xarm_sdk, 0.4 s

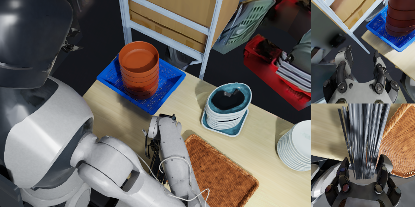R 245 -275 99, 6 1 -100, 31 -95 1, 85. L 460 297 216, 75 -48 -46, -64 -68 -34, 56. Camera -134 -463 1277, 41 25 -88, 52 -85 0
right.set_servo_cartesian([245.4, -275.2, 99.4, 179.5, -3.2, 17.8])
right.set_gripper_position(602)
left.set_servo_cartesian([459.8, 297.2, 215.6, -143.3, -55.0, -74.7])
left.set_gripper_position(397)

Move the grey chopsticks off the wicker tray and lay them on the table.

right.set_servo_cartesian([243.1, -218.1, 100.7, 180.0, -4.1, 27.0])
right.set_gripper_position(313)
left.set_servo_cartesian([458.0, 289.3, 202.8, -137.7, -51.3, -86.2])
left.set_gripper_position(390)
